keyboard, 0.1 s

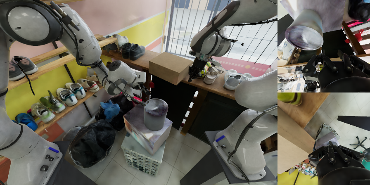R 352 521 667, -20 98 -6, 18 -3 -98, 0. L 44 571 619, 50 80 33, -53 -2 85, 61. Camera 624, -2 69 73, 100 2 0

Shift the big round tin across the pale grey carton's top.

R> a7 f7 s9 L> a6 f2 s7 e1
